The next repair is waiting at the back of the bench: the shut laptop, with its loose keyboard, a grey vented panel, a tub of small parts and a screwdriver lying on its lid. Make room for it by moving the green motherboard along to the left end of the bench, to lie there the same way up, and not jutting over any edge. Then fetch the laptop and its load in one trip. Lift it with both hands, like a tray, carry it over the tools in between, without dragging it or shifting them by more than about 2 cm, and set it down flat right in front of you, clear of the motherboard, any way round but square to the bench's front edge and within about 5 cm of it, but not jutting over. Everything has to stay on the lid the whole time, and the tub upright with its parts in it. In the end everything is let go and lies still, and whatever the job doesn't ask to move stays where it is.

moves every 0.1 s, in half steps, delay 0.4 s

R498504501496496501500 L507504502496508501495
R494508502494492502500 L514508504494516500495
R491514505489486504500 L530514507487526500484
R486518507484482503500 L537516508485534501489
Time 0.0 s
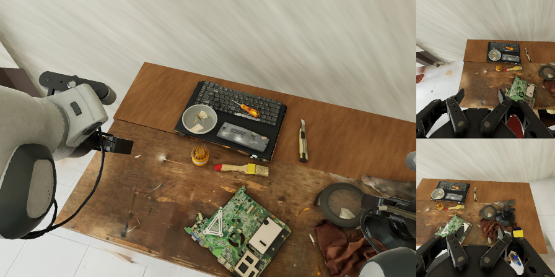C559 R585643298513587547596500474089e533595155 L447645335513588545596499473089e427593185

R484524510482480504500 L546522511482534504479
R484528510484480503500 L549526513482534504488
R484536508484480503500 L553534513483534506477
R484540508482482502500 L554536515485534505486
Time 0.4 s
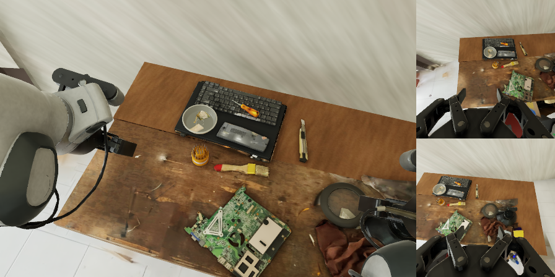C559 R584645298509590543598500481089e536593157 L451647335518591538591499459077e423589191

R485544512481482500500 L551540514485534505477
R488546513483482500500 L551544514484532508485
R486550509485482499500 L547546513486532509478
R486552507485482499500 L549546513486532509485
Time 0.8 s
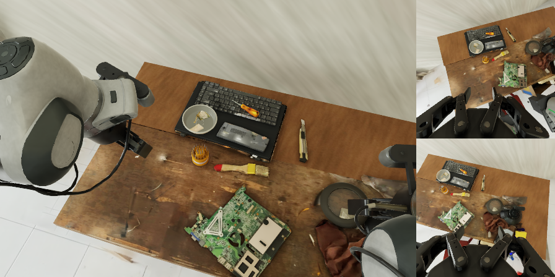C559 R581652299502595532600500495089e542585163 L462654337522595521578496438056e419578206

R484554508485484499500 L546548511488530508479
R484554508487484498500 L544550512488530508485
R481554507489482498500 L546552510491532510482
R477556502489482498500 L545552508492532507487
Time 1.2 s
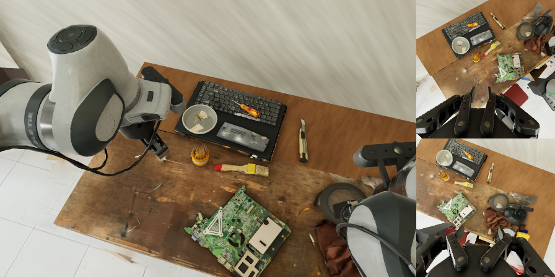C559 R577662301498598520600500508089e547578173 L472664339518598506561493421034e422570224

R474560498490480497500 L544552504494534506488
R474560498493480498500 L540554501493534505493
R468560494497482499500 L539554497495534504494
R468562492499482498500 L537554498496534501500
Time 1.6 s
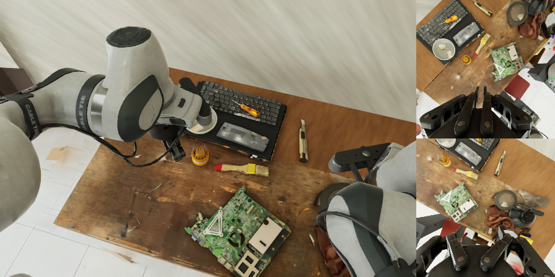C559 R573674301498600509598500521089e551573182 L482675340512599495541490409013e429567240

R464560487499480498500 L534554494496532499500
R464560487500482500500 L531554491496532499500
R464556487500482500500 L531552491496532499500
R463558485502482499500 L530552489497530499500
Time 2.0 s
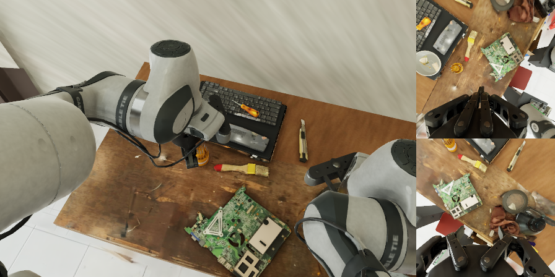C559 R567686300498600504594501534089e553570189 L490686340505599488517487402003e437566252

R462558483502482499500 L525552487497532499498
R462558483502482499500 L521554486496532499498
R467560484500482500500 L516556486496532501498
R470562487500480500500 L513558489496534501498
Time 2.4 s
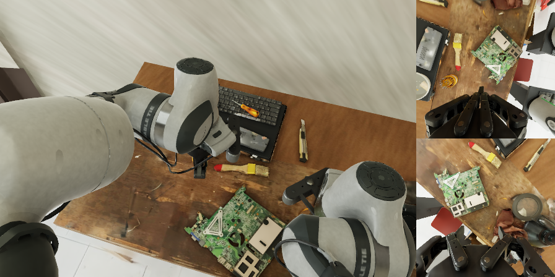C559 R560698297498600503588500547089e554569194 L496697337502599484493484401002e444567259

R476564487500480500500 L506560487496536501498
R482560489501482502500 L501554491496532501498
R489540493501488502500 L499534498500520500498
R493532498501490502500 L499528498500518500498
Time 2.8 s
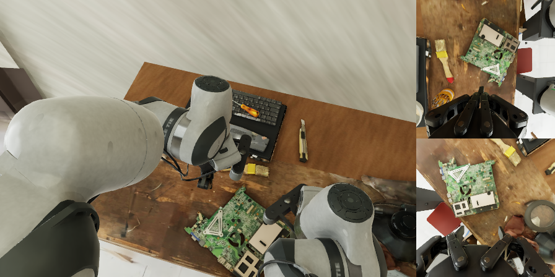C559 R552711293498600503581500559089e554567202 L500708334497598482469482407002e451570266

R496530499502490499500 L497526497498520501498
R495534498500490500500 L495532498499518503498
R497528497500492500500 L499526503500514500498
R496518501501494502500 L498518501500510500498
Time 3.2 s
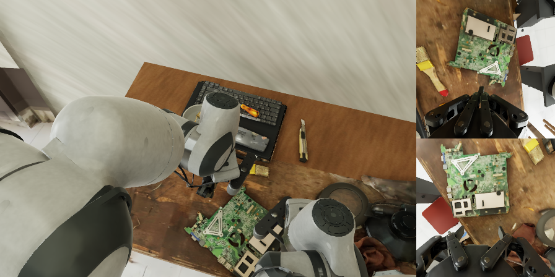C559 R549721291497600502574501567089e554566215 L500718332493598481453480414002e456572271

R499510503 L498510501
R500510500 L498510501498506501498
R500512500500496500500 L500512500498508501498
R500516500500494500500 L498516501498508501498
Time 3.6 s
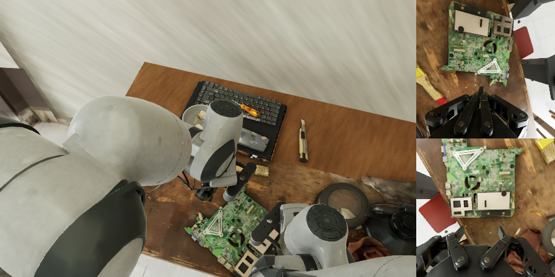C559 R548727290497600502569500572089e552566224 L500723332490598481442479422002e459574274

R499518503500494500500 L501516502501508502498
R499512503 L499512503500506500498
R499506503 L501506502
hold
